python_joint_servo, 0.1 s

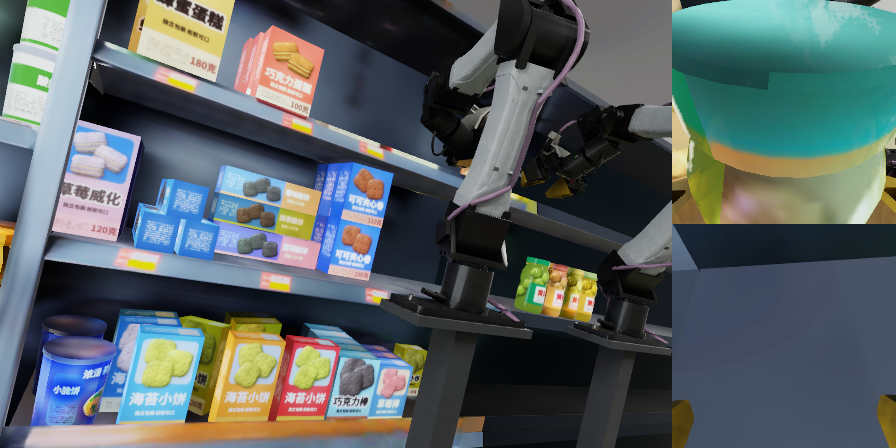R joints -19 53 65 -48 -15 -9, 277 -260 305, 82 0 -57, -2 -100 -2, 94. L joints -20 76 66 -26 63 29, 258 -40 308, 3 -96 -27, -100 -5 7, 62. Camera -401 646 91, 88 -47 1, -46 -86 23
right.servo_j([-0.324, 0.931, 1.127, -0.833, -0.264, -0.163])
right.gripper.move(0.094)
left.servo_j([-0.344, 1.333, 1.145, -0.451, 1.108, 0.511])
left.gripper.move(0.062)

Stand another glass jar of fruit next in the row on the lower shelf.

left.servo_j([-0.340, 1.314, 1.186, -0.447, 1.132, 0.517])
left.gripper.move(0.045)
